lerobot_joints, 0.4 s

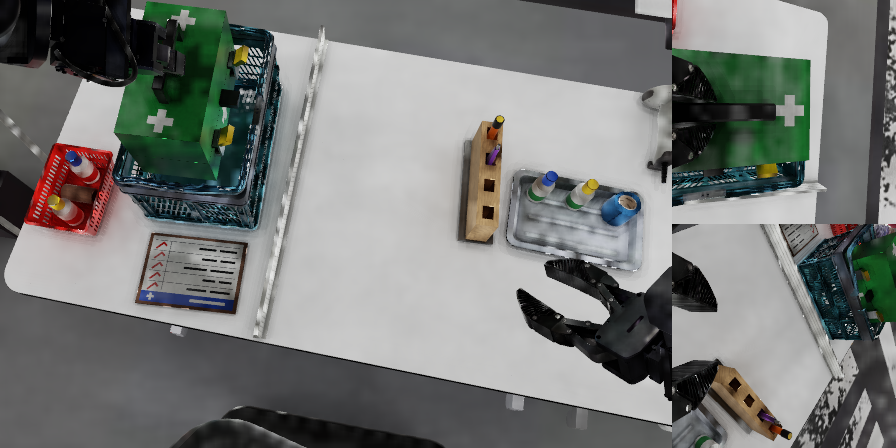R joints -25 -96 67 -129 -58 -1 4, 345 -232 223, 51 60 -62, 77 -64 0, 44. L joints -76 55 -72 -85 126 50 54, 571 307 263, 43 1 -90, 4 -100 0, 16. Camera 149 3 913, 33 5 -94, 15 -99 0
{"right_j1.pos": -25.4, "right_j2.pos": -96.4, "right_j3.pos": 66.9, "right_j4.pos": -129.0, "right_j5.pos": -57.9, "right_j6.pos": -1.2, "right_j7.pos": 4.3, "right_grip.pos": 44, "left_j1.pos": -75.6, "left_j2.pos": 55.4, "left_j3.pos": -72.4, "left_j4.pos": -85.3, "left_j5.pos": 125.6, "left_j6.pos": 50.2, "left_j7.pos": 53.9, "left_grip.pos": 16}

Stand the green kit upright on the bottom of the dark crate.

{"right_j1.pos": -25.4, "right_j2.pos": -96.4, "right_j3.pos": 66.9, "right_j4.pos": -129.0, "right_j5.pos": -57.9, "right_j6.pos": -1.2, "right_j7.pos": 4.3, "right_grip.pos": 45, "left_j1.pos": -68.2, "left_j2.pos": 53.0, "left_j3.pos": -73.0, "left_j4.pos": -82.8, "left_j5.pos": 116.6, "left_j6.pos": 45.5, "left_j7.pos": 47.3, "left_grip.pos": 0}
